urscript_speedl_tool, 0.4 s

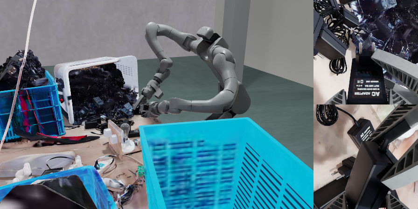R -141 702 1824, -57 65 -50, -19 -70 -69, 51. L -90 699 1784, -47 39 79, 4 -89 46, 52. Camera 843, 0 34 94, 100 0 0

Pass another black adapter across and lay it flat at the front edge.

speedl(in_tool([0.000, 0.002, 0.000, -0.01, 0.01, -0.01]), a=5) # right
rq_move(104) # right
speedl(in_tool([-0.001, -0.002, 0.000, 0.00, 0.00, -0.01]), a=5) # left
rq_move(232) # left
